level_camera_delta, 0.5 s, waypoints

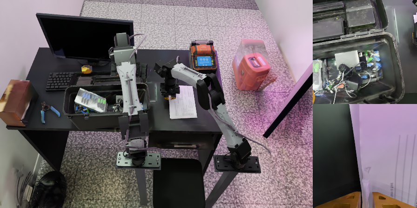R 75 1120 828, 2 100 2, 100 -2 -3, 8. L -111 825 742, 1 88 48, 100 2 -6, 94. Camera 1143, 0 82 57, 100 0 0

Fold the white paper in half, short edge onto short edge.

R499499501500500500518 L500500500500500500501
